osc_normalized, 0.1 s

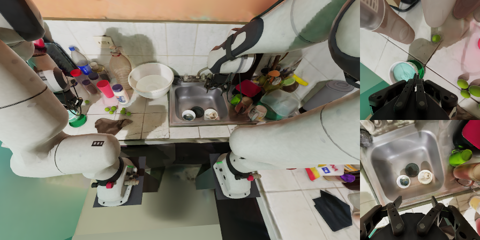R 424 -261 342, 0 0 -100, -28 -96 0, 88. L 378 648 251, -10 16 -98, 56 -81 -19, 3. Camera -110 6 882, 53 -5 -85, -5 -100 3

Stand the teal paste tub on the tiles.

[0.000, 0.000, 0.000, 0.000, 0.000, 0.000, -1.00, 0.001, -0.002, -0.002, 0.000, 0.000, 0.000, 1.00]
